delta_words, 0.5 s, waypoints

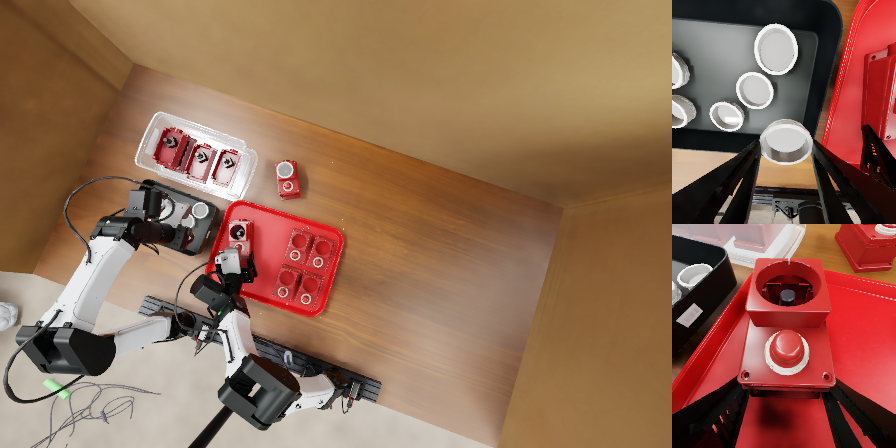R -313 920 -2, -2 68 73, 100 0 2, 67. L -472 852 57, 0 100 1, 96 1 -27, 52. Camera 944, 0 99 11, 100 0 0

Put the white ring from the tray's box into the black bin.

R right 0 tipnear 1 close 41 L left 24 down 46 near 10 tipnear 2 cw 4 close 6
